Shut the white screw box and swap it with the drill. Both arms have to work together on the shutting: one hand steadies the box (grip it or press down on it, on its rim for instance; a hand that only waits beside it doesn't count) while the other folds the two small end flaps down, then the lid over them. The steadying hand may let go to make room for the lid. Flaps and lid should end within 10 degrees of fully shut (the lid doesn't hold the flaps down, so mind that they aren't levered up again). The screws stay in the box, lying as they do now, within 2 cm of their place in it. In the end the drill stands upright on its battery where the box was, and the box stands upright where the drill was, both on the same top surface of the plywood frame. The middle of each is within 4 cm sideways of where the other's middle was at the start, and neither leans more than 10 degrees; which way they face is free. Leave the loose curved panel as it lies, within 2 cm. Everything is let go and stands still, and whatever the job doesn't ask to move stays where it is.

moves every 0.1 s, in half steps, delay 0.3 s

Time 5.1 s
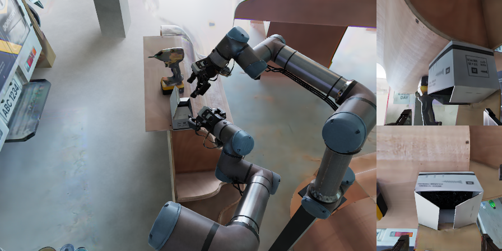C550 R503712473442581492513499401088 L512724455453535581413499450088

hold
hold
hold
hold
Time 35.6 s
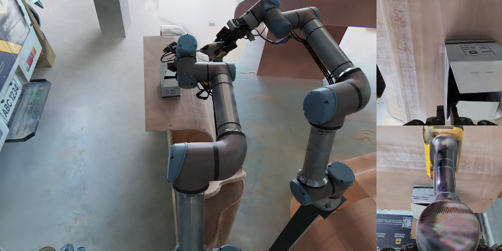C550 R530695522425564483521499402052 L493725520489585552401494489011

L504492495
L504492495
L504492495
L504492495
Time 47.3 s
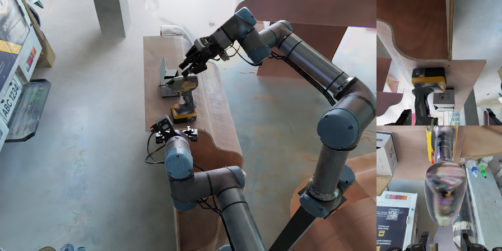C550 R495685473425564483521499402042 L491710420494553584400500493088

R495498507
R479500532
R455504568502504499500
R427514608501506497500
R403526644502508495500
R387544673501510493500
R379562688501512493500
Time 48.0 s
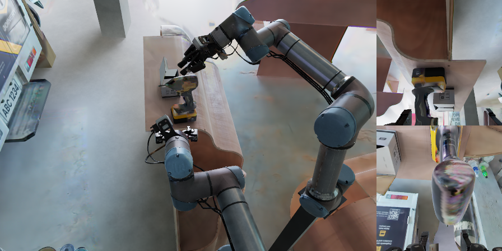C550 R493685476425565484521500402042 L491710420494553584400500493088

R381580692501512493500
R390594683501512493500
R404600663501510493500
R423596635501510493500
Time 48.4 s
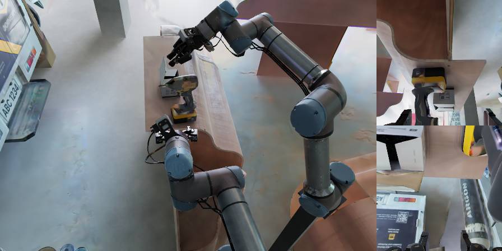C550 R480690496426566487517500401042 L491710420494553584400500493088

R445578600502508495500
R466554564501504497500
R481534536
R490518519
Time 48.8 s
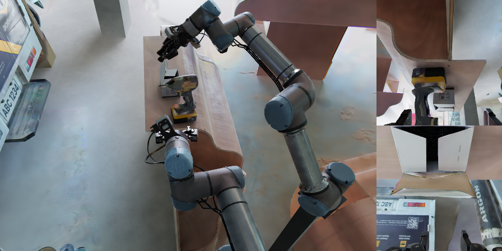C550 R468701516428569491512500401042 L491710420494553584400500493088

R496510509
R497504504
hold
hold
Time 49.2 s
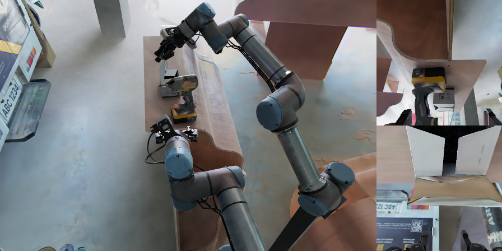C550 R465705522428569492511500401042 L491710420494553584400500493088

hold
hold
R502512499
R502524499
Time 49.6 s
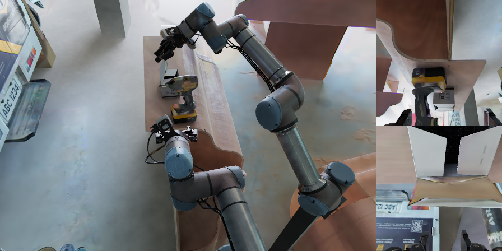C550 R465706522428569492511500401042 L491710420494553584400500493088

R501534497
R507532496
R511536496
R514536497
R522532499
R530526500
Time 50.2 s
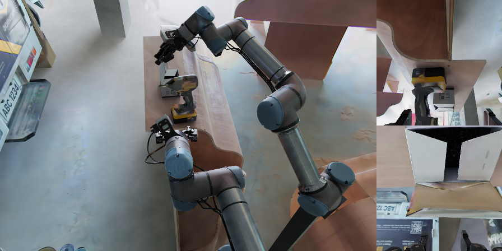C550 R465710522429569491511499401042 L491710420494553584400500493088

R535522501
R539518501
R542516502
R543516504
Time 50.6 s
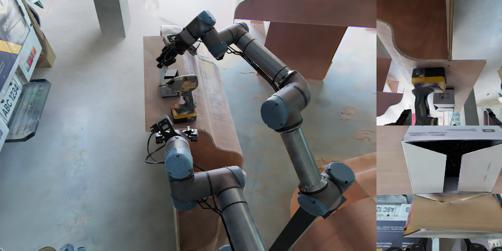C550 R467715522429569491511499401042 L491710420494553584400500493088

R543516504
R543518504
R540520503
R538522502
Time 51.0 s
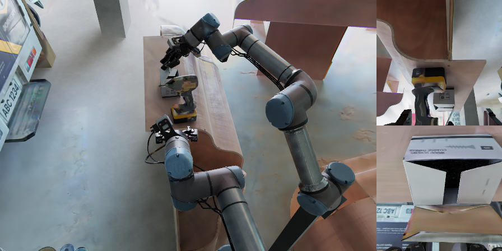C550 R472718523429569491511499401042 L491710420494553584400500493088

R538526502
R535526501
R532530501
R529532503
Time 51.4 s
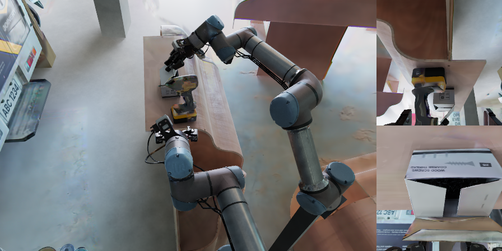C550 R476721523429569491511499401042 L491710420494553584400500493088

R523530501
R522534502
R521536500
R516528500
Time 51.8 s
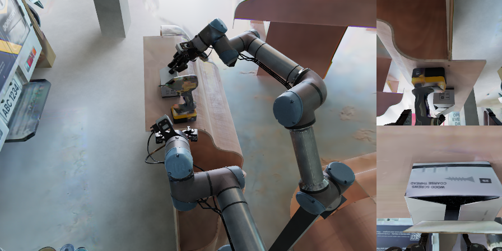C550 R480725524429569491511499401042 L491710420494553584400500493088

R512524500
R509522500
R506514499
R504508498
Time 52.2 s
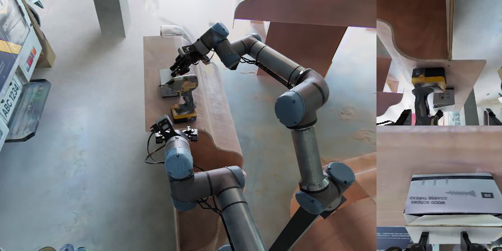C550 R482730524429569491511499401042 L491710420494553584400500493088

R506492499
R511478499
R513468500
R516456500
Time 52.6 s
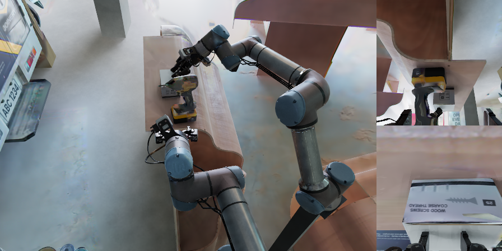C550 R483732524428569492511500401042 L491710420494553584400500493088

R514454501
R514450501500500500540
R514450501500500500540
R514448501500500500540
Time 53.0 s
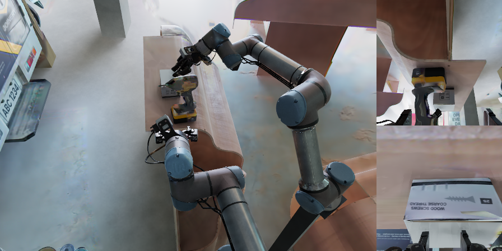C550 R484730524429569492511499401042 L491710420494553584400500493088

R516446500500500500540
R516446500500500500536
R516444500503500501522
R514450501503500501508
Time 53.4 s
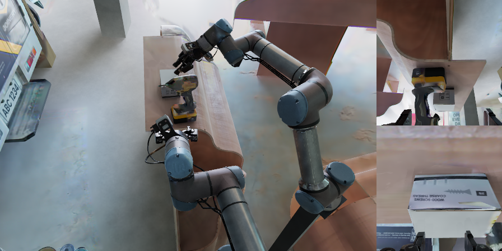C550 R486724524429570491511499401059 L491710420494553584400500493088

R512462500503500501506
R507472501
R504482500
R503488501
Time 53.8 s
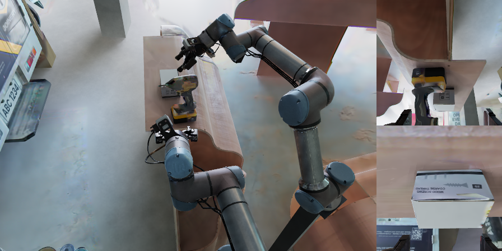C550 R488720525429570491511499401086 L491710420494553584400500493088

R502490499
R502492499
R502492499
R502494499
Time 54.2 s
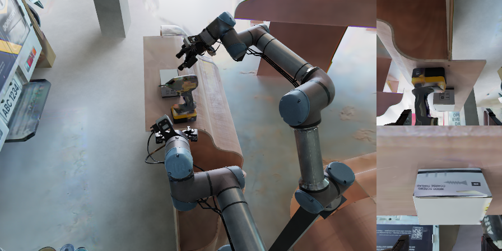C550 R488717525429570492511500401088 L491710420494553584400500493088

hold
hold
hold
hold
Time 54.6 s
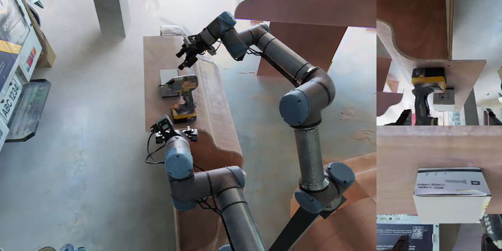C550 R489716525429569492511500401088 L491710420494553584400500493088

hold
hold
hold
hold
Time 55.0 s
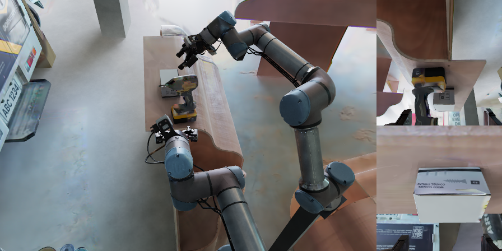C550 R489716525428569492511500401088 L491710420494553584400500493088

hold
hold
hold
hold
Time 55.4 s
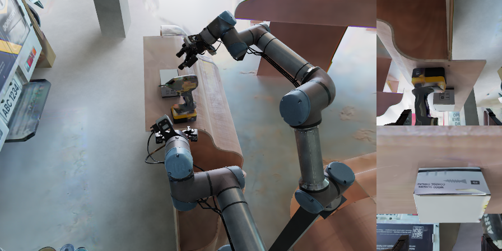C550 R489716525428569492511500401088 L491710420494553584400500493088

hold
hold
hold
hold
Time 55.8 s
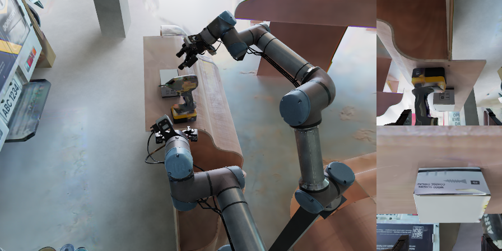C550 R489716525429569492511500401088 L491710420494553584400500493088

done
